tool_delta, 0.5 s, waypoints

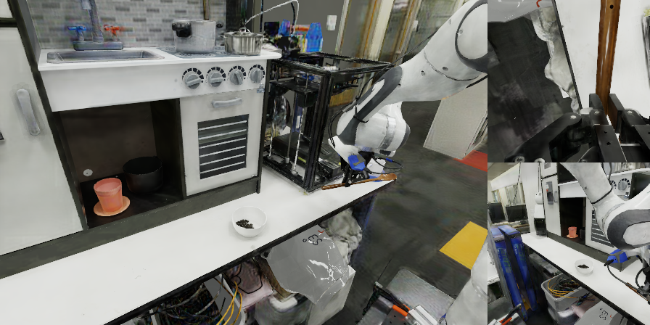R 396 519 826, -7 98 17, -33 -19 93, 13. Camera 626, 2 48 88, 100 -4 0

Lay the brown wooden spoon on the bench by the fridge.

R682466495496504484487
